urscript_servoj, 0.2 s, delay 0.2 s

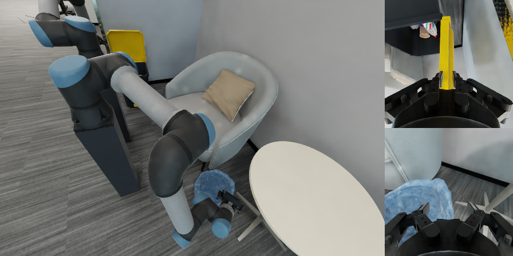R joints -243 7 62 -151 -37 -103, 582 -671 342, 68 44 -59, 56 -83 4, 85. L joints -86 -17 65 -119 -153 -61, 37 982 618, 90 -9 -42, 15 98 13, 23. Camera 161 -823 1242, 33 59 -74, 92 -38 11
servoj([-4.2447, 0.1238, 1.0886, -2.6372, -0.6394, -1.7964]) # right
rq_move(0) # right
servoj([-1.5002, -0.2957, 1.1319, -2.0763, -2.6785, -1.0614]) # left
rq_move(186) # left

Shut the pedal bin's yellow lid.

servoj([-1.5333, -0.2790, 1.1492, -2.1668, -2.6806, -1.1428]) # left
rq_move(44) # left
